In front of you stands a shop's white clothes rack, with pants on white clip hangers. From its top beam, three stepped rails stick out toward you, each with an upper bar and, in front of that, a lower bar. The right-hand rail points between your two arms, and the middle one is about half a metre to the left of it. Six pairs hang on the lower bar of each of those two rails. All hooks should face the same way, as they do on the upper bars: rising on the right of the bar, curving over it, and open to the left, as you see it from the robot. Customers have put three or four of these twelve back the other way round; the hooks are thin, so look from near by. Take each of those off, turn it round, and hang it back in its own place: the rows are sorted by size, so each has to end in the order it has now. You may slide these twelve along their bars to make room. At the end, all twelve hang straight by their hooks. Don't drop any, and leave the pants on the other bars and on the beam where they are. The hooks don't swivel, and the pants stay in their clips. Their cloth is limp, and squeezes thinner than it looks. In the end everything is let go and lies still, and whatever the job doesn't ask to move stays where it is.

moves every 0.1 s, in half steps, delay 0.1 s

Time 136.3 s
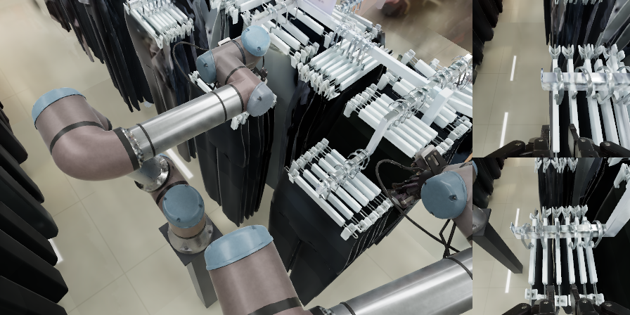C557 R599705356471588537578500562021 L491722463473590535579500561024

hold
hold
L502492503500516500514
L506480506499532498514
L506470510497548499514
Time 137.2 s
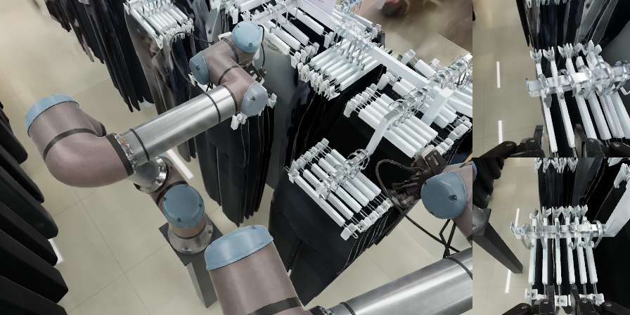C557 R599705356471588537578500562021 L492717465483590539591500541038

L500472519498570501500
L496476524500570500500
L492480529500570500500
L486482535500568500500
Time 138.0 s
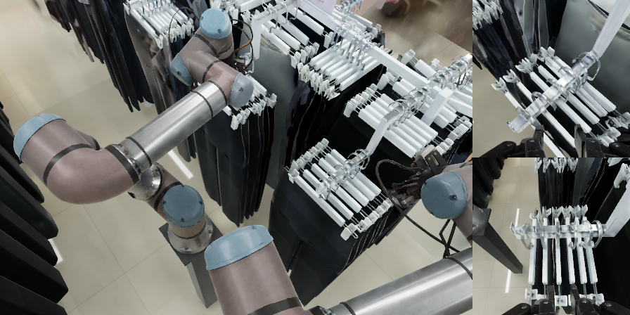C557 R599705356471588537578500562021 L491712471506591542599500487038

L484494531500544500500
L483496532502548499500
L481496533500552500500
L478498536500558500500
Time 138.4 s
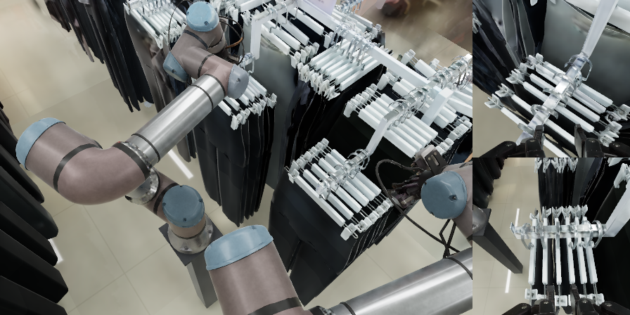C557 R599705356471588537578500562021 L489711475514591540594500467038

L476498537500564500500
L474500538502566499500
L472500539502568499500
L472500539502568499500
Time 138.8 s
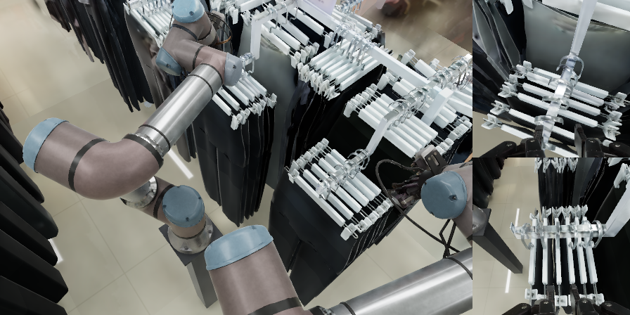C557 R599705356471588537578500562021 L486711479523591535583500444038

L472500539502568499500
L471502537500570500500
L471502537500570500500
L473502536500570500500
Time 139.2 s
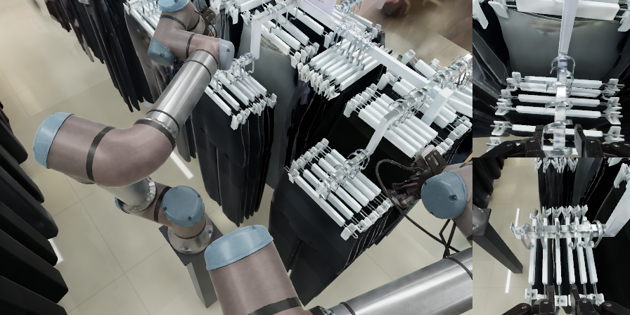C557 R599705356471588537578500562021 L483711484532591527564500423038

L473502536500570500500
L473504536500570500500
L473506536500568500500
L473510536500568500500
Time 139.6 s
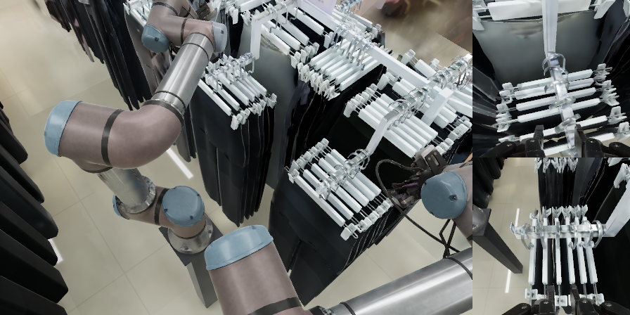C557 R599705356471588537578500562021 L480711488538591516539500408038

L473514536500568500500
L476518537500570500500
L476520537498570501500
L478524536498570501500
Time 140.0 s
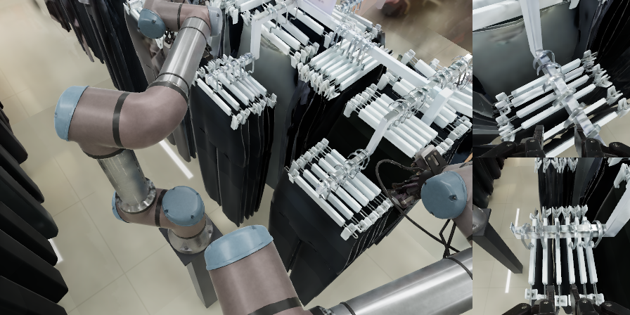C557 R599705356471588537578500562021 L477712492541591505511501401038

L478526533498570501500
L483530530500570500500
L486532526500568500500
L488534522500568500500
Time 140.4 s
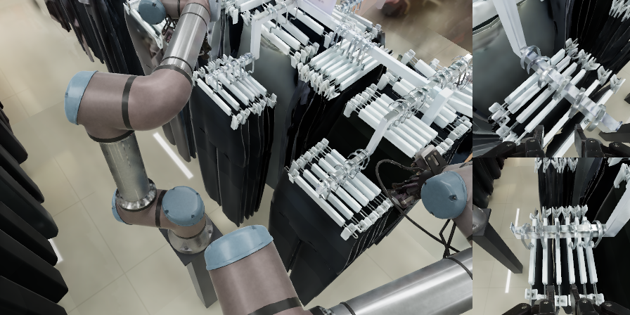C557 R599705356471588537578500562021 L475715496540591493482500402038

L491538520500568500500
L492542517499566498500
L495544515499564498500
L498538511499554498500
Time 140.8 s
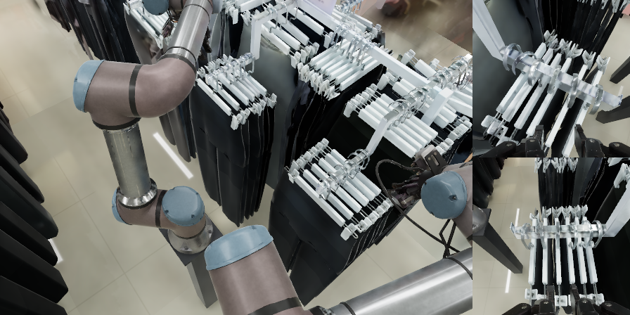C557 R599705356471588537578500562021 L473719499536591482455500411038

L499540510499548498500
L498542508497544499500
L500546507497542499500
L500538507497534499500
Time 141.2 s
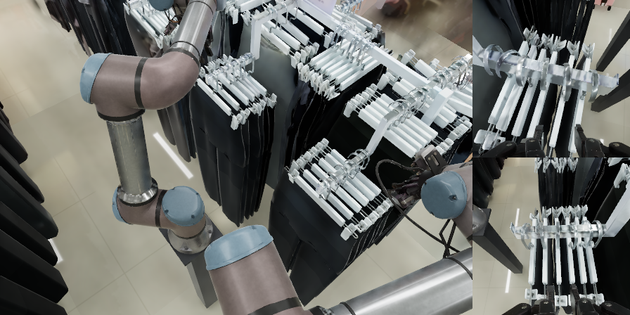C557 R599705356471588537578500562021 L473724500532591474437500422038

L502538503499528498500
L503538501499522498500
L503538498499518498500
L505538497499514498500
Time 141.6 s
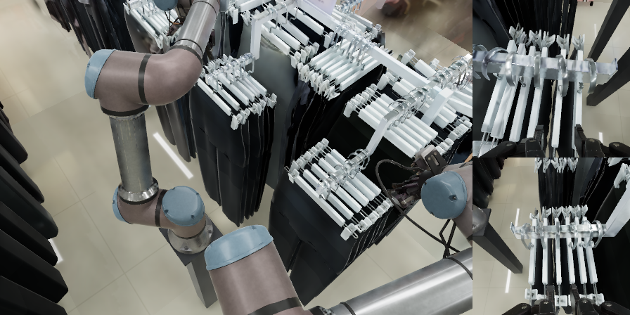C557 R599705356471588537578500562021 L473728500529591470428500431038

L505538497500512500500
L505534497500510500500
L503528498498508501500
L504526495498506501500
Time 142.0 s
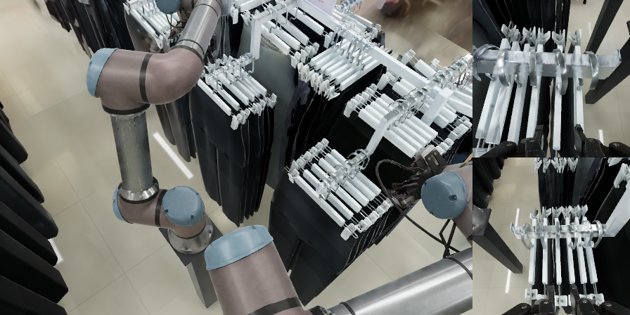C557 R599705356471588537578500562021 L474732500528591468424501435038

L503522493
L505522492
L505520492500504500500
L505518492
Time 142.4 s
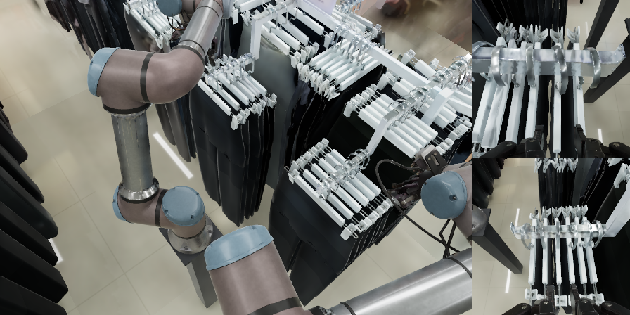C557 R599705356471588537578500562021 L474735500527591468423500436038

L505516492
L505514492
L506512494
L504510495
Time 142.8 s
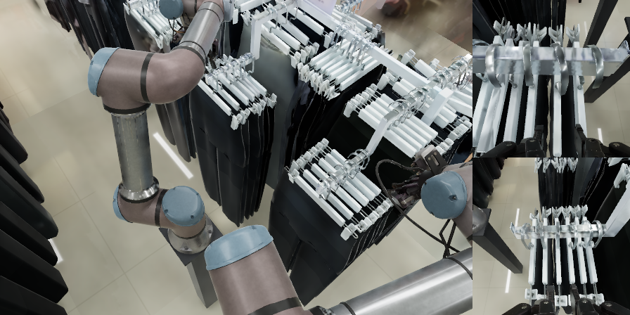C557 R599705356471588537578500562021 L475737499526591467422500437038

L504508495
L504508495
L504508495
L504508495500502500500
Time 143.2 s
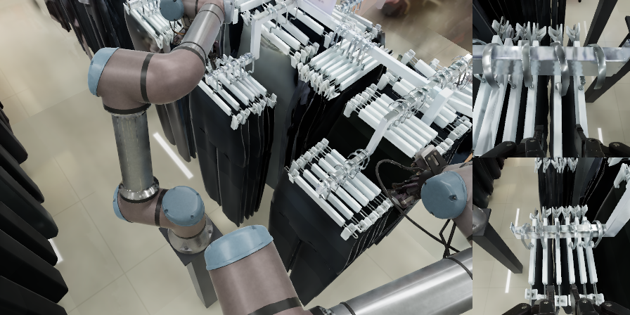C557 R599705356471588537578500562021 L475738498526591467422500437038

L504508495
L502506496
L502506496
L502506496
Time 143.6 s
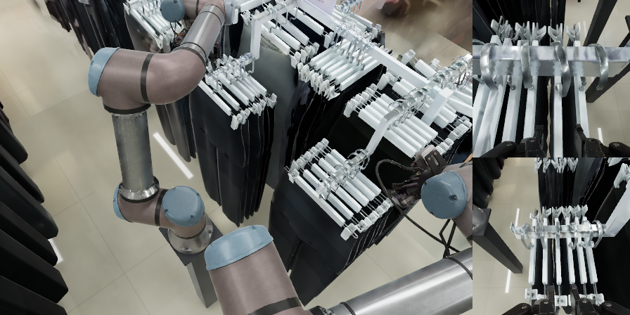C557 R599705356471588537578500562021 L476739498526591467422500438038

L502508496
L502508496
L502506496
L502504496
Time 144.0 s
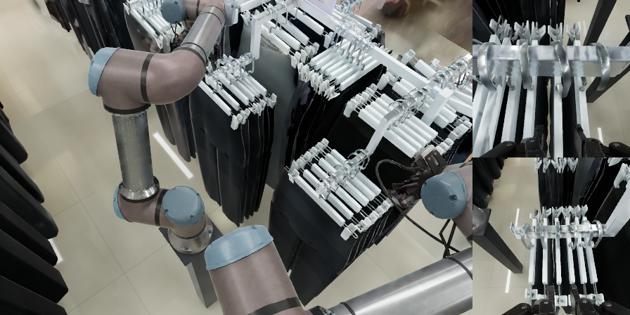C557 R599705356471588537578500562021 L476740498526591467421500438038

L501502497
hold
hold
hold
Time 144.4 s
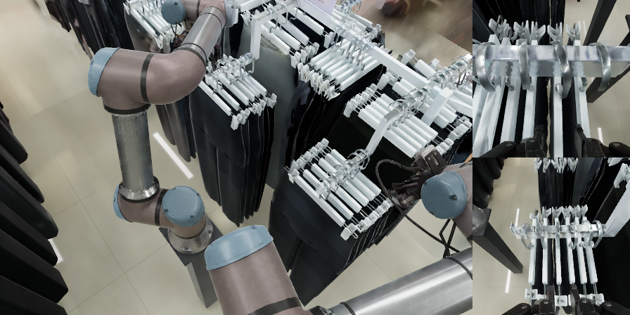C557 R599705356471588537578500562021 L476740497526591467421500438038

L502510496500502500491
L505518492500502500491
L505518492500502500491
L506522491
L506522491
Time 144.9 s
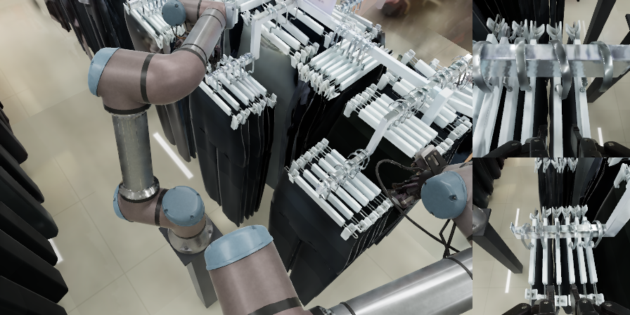C557 R599705356471588537578500562021 L477742497526591467421500439030

L506524491
L506524491
L507522493
L507520493
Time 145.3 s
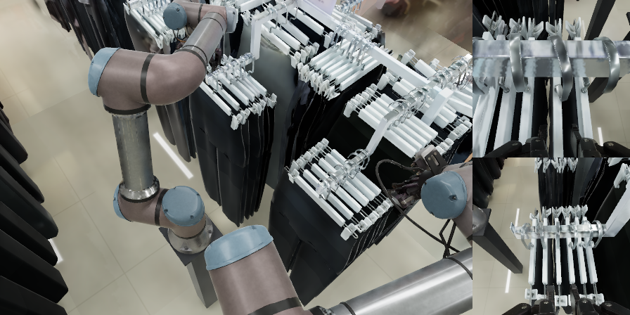C557 R599705356471588537578500562021 L477744495526591467421500439029

L506518494
L504516495
L504514495
L504514495
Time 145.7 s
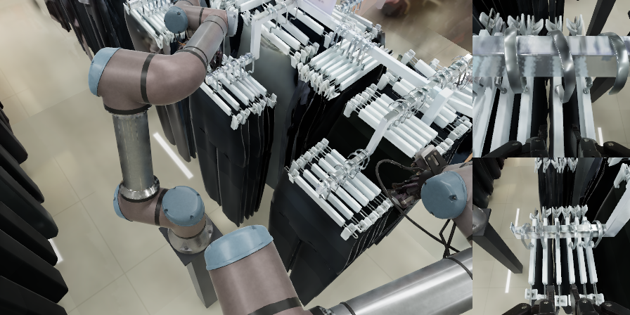C557 R599705356471588537578500562021 L478747495526591467421500439029

L504512495
L505512497
L505510497
L503510498
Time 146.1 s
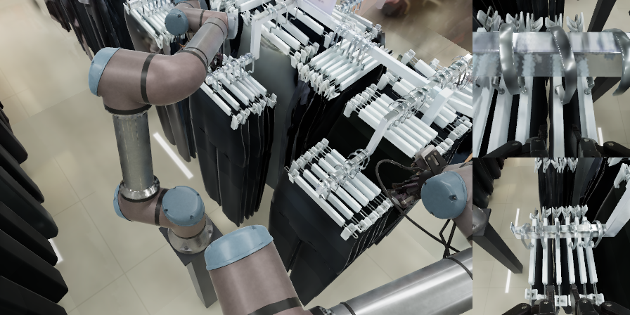C557 R599705356471588537578500562021 L479748494526591467421500439029

L503508498
L503508498
L503508498
L502508496
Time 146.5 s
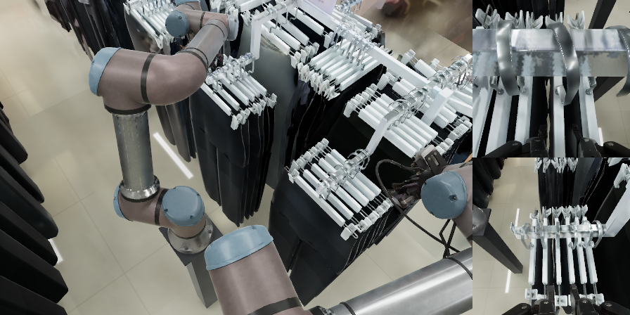C557 R599705356471588537578500562021 L479749494526591467421500439029

L502508496
L502508496
L503506498
L503506498
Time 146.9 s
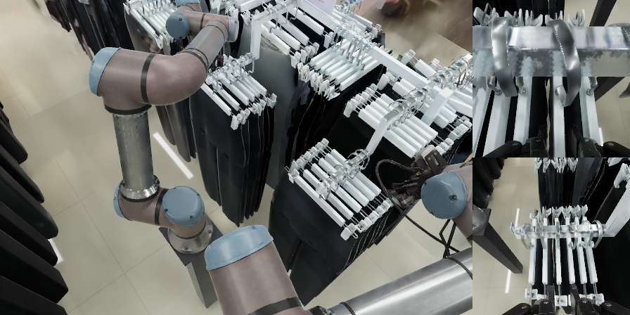C557 R599705356471588537578500562021 L479750493526591467421500439029

L502506499
L502506499
L502504499
hold
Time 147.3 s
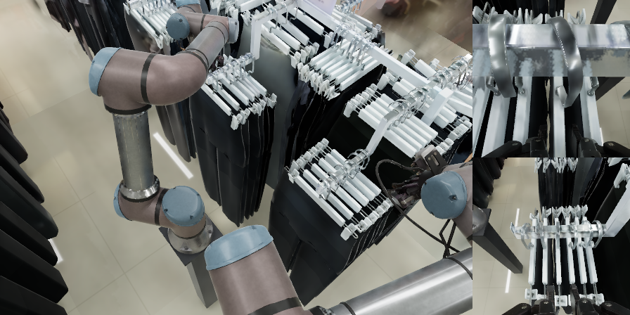C557 R599705356471588537578500562021 L479751493526591467421500439029

hold
hold
hold
L500500500500500500470
L500500500500500500470
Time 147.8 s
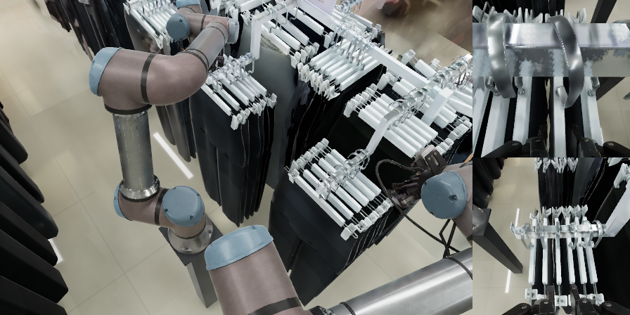C557 R599705356471588537578500562021 L480751493526591467421500439029

L500500500500500500470
hold
L500500500500500500486
L500500500500500500487
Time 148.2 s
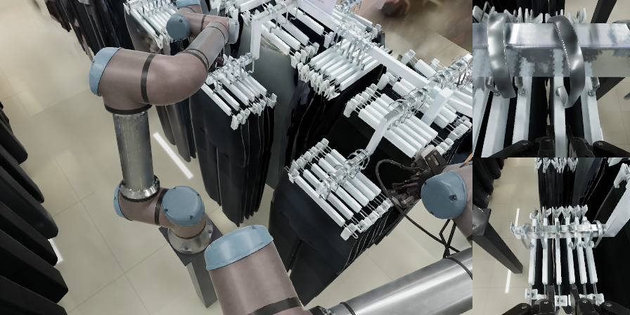C557 R599705356471588537578500562021 L480751493526591467421500439013

L500500500500500500487
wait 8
L498492504
L496482505
L490468511
L486456519
L484452520
L486452519
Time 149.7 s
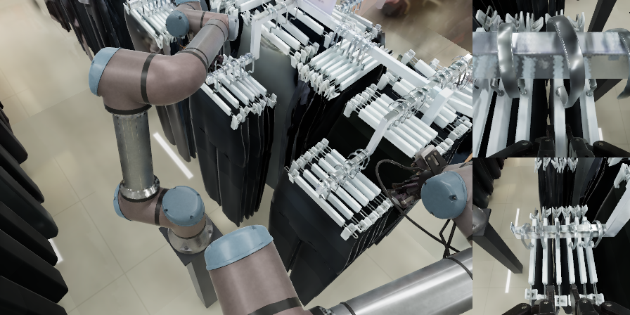C557 R599705356471588537578500562021 L479748494526591467421500439013

L488454515
L489456512
L491468508
L493478507
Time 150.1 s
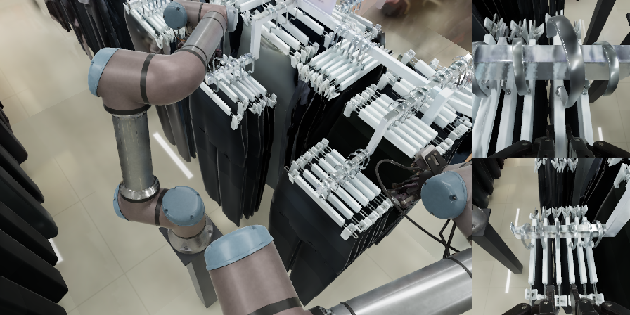C557 R599705356471588537578500562021 L478742496526591467421500439013

L495488503
L497494502
L497498502
hold
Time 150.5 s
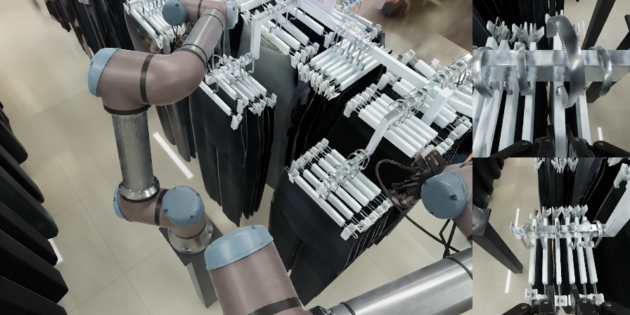C557 R599705356471588537578500562021 L477740496526591467421500439013

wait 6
L494498509
L486498519
L479496527
L474494533
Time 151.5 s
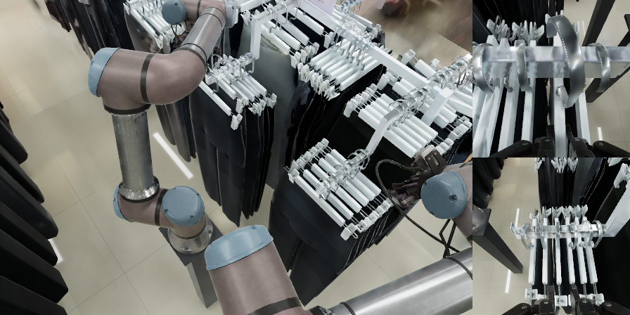C557 R599705356471588537578500562021 L476740497526591467421500439013

L470494535
L470494538500498500490
L470494538
L471494537
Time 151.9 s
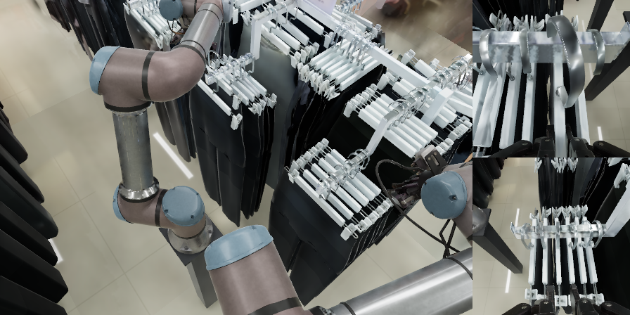C557 R599705356471588537578500562021 L473740501526591467421500439013

L469494534500494500490
L465496531500492500490
L463498528500488500490
L461498527500486500490
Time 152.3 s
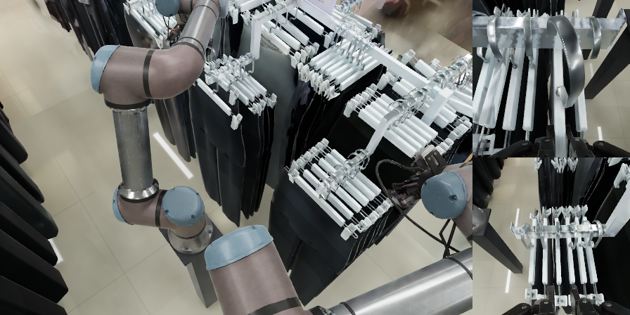C557 R599705356471588537578500562021 L469739506526591467422500437013

L461500527499486498490
L461500527499484498490
L461500527499484498490
L461500527500484500490
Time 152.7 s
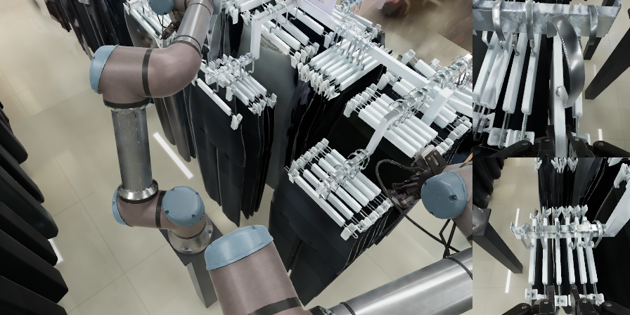C557 R599705356471588537578500562021 L464739509528591469426500433013

L459498526500484500490
L459498526500484500490
L459498526500484500490
L458500527500484500490
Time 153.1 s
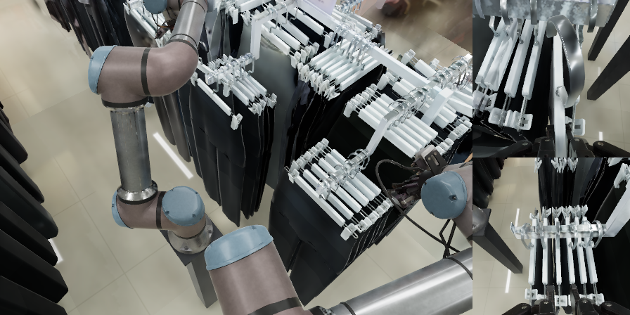C557 R599705356471588537578500562021 L459739512530591471430500428013

L458500527500484500490
L458500527500484500490
L458500527500484500490
L460500523500484500490
